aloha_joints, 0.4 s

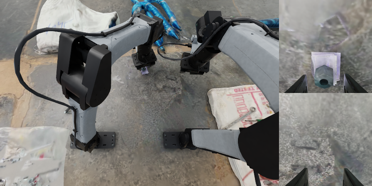R joints -1 91 69 -62 0 10, 299 -216 101, 10 -1 -99, -19 -98 -1, 42. L joints -34 126 103 -66 0 -51, 356 -25 41, 0 -2 -100, 31 -95 2, 43. Camera 57 -4 546, 30 0 -95, 0 -100 0
[-0.586, 2.201, 1.799, -1.155, 0.008, -0.899, 0.44, -0.012, 1.590, 1.208, -1.087, 0.008, 0.178, 0.43]

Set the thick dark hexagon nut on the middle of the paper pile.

[-0.588, 1.960, 1.656, -1.171, -0.001, -0.899, 0.44, -0.012, 1.590, 1.207, -1.087, 0.008, 0.178, 0.44]
